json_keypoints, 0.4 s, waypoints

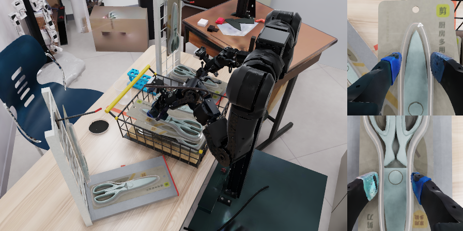R 311 -286 77, 60 -8 -80, -13 -99 0, 38. L 316 114 210, 72 11 -68, 11 -99 -5, 34. Camera -96 742 965, 32 -62 -72, -89 -46 0
{"right": {"points": [238.8, -276.8, 172.6, 314.5, -257.7, 77.0, 307.0, -315.1, 77.1]}, "left": {"points": [229.2, 100.9, 292.4, 318.6, 87.5, 208.9, 312.7, 141.1, 211.5]}}

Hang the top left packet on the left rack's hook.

{"right": {"points": [238.7, -276.7, 172.4, 312.8, -269.6, 76.8, 308.4, -303.0, 76.9]}, "left": {"points": [187.7, 185.1, 315.4, 299.6, 209.0, 275.4, 289.1, 240.4, 278.9]}}
